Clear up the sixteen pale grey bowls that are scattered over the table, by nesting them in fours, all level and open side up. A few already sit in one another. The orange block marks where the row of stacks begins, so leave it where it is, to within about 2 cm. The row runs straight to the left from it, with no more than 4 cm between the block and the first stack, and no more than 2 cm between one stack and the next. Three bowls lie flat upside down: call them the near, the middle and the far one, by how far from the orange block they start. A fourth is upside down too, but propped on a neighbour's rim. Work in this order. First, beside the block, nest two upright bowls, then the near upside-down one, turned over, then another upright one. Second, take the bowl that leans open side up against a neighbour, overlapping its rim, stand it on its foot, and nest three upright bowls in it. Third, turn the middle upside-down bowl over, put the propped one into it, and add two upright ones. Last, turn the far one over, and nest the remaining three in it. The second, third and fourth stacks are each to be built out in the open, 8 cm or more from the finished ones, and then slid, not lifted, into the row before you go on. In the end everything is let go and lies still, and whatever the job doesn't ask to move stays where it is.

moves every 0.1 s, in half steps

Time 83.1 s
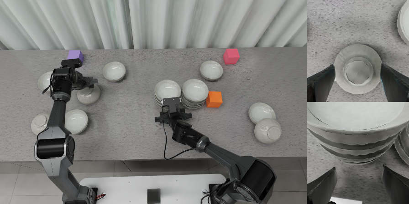C564 R522704337495576565599496512066 L424699371495592540599500513067

R481470495505496513500
R485482497503496510500
R489490497502496508500
R493496499
hold
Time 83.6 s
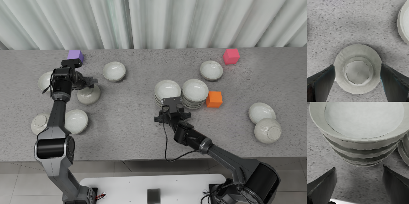C564 R519701336489573568599501515066 L424699371495592540599500513067

hold
hold
hold
R508494486496506505500 L502518499495500498500
R513484474492512509500 L502536499492500498500
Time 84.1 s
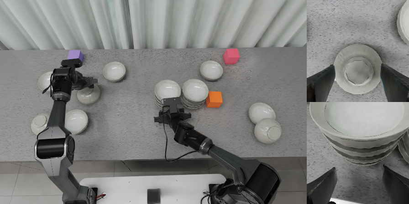C564 R520700335488574567599504513066 L424699371495592539599500513067

R529488458474536531500 L502546499490500499500
R542496449459556549500 L503550501488500500500
R539502439447572564500 L502534503493500499500
R533504436440580573500 L500518504
R510498432436578578500 L502508503
